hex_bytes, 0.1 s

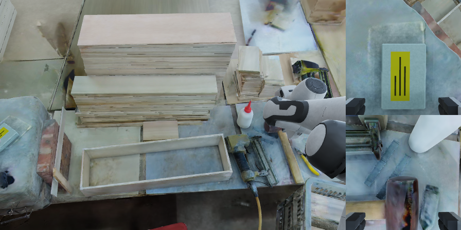R 448 955 605, -3 99 16, -14 -17 98, 78. L -571 726 400, 1 100 0, 83 -1 -55, 78. Camera 1059, 0 84 55, 100 0 0

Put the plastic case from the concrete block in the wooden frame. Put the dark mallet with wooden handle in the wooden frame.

8377FE84E80080080000083580E8418017F880A000
